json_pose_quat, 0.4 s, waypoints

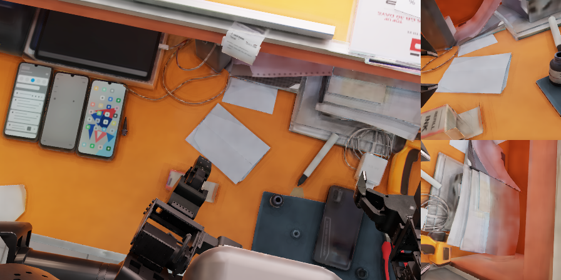R 355 -224 184, 79 13 -60, 15 -99 -1, 107. L 296 112 86, 77 -8 -64, -58 34 -74, 32. Camera 151 53 1072, 20 5 -98, 24 -97 0
{"right": {"position": [0.355, -0.224, 0.184], "rotation": [0.039, -0.892, -0.066, -0.445], "gripper": 0.107}, "left": {"position": [0.296, 0.112, 0.086], "rotation": [0.326, -0.503, 0.752, -0.274], "gripper": 0.032}}

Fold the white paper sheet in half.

{"left": {"position": [0.279, 0.166, 0.118], "rotation": [0.348, -0.498, 0.727, -0.320]}}
